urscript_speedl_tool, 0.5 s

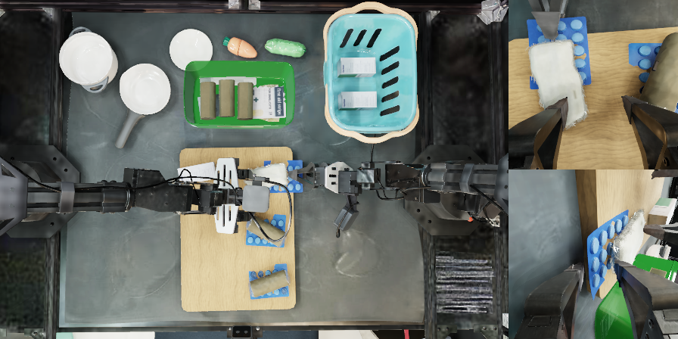R 111 844 20, -81 58 1, -58 -81 0, 31. L 14 824 -25, 60 80 -1, -2 0 -100, 56. Camera 868, 2 100 4, 100 -2 0

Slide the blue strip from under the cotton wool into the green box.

speedl(in_tool([-0.001, 0.001, -0.001, 0.00, 0.00, 0.00]), a=5) # right
rq_move(133) # right
speedl(in_tool([0.001, 0.000, 0.000, 0.00, 0.00, 0.00]), a=5) # left
rq_move(29) # left
